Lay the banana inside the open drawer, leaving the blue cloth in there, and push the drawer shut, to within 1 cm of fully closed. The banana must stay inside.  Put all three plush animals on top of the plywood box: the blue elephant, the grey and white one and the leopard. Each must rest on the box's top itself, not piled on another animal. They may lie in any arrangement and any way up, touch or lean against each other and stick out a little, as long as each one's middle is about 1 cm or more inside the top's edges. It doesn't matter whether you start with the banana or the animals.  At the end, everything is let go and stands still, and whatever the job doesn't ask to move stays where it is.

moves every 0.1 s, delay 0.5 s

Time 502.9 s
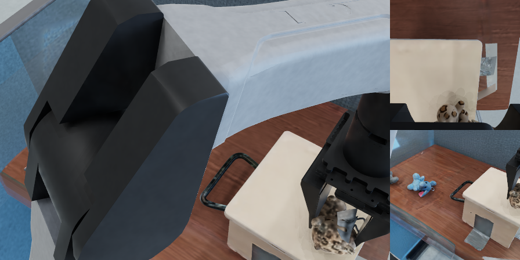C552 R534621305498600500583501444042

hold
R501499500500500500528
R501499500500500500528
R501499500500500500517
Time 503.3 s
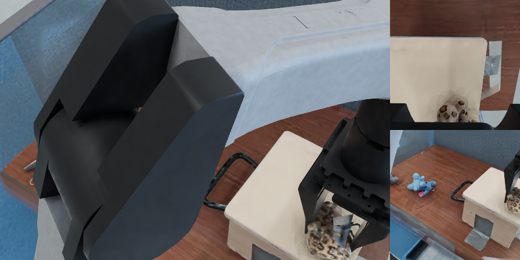C552 R533622305497600499583502444042

hold
R504473503501500498500
R508448505502500497500
R496450515502500496500
R480467524503500496500
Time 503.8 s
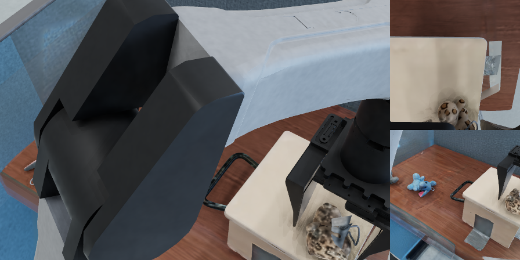C552 R533622305497600499583502444069

R442488531500502500500
R418493537501504499500
R409497536502506497500
R416501533503509496500
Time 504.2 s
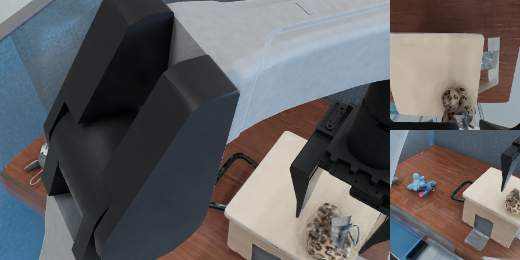C552 R535611306498600500583501444068

R422507531502512497500
R425512531502513498500
R426514533502513498500
R426513532502514499500
